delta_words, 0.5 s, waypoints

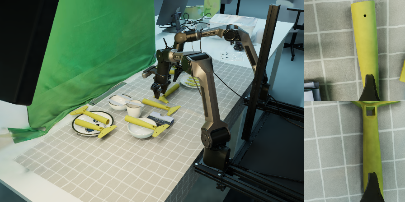R 102 663 1349, -22 95 -22, -79 -3 62, 48. L 39 673 1191, -8 99 13, 61 -6 79, 47. Camera 746, 0 52 86, 100 0 0

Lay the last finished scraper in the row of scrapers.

R right 7 down 4 near 9 tipnear 1 ccw 2 tipright 1 close 1 L left 4 up 3 near 17 tipnear 1 ccw 8 tipleft 1 open 1
